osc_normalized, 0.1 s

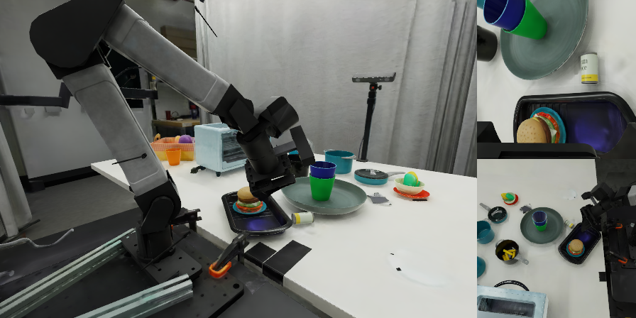R 266 -30 99, 64 14 -76, -52 -65 -55, 48. Camera -155 -383 327, 68 69 -26, 70 -71 -3

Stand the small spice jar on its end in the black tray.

[0.026, -0.038, 0.003, -0.099, 0.008, 0.019, -0.26]
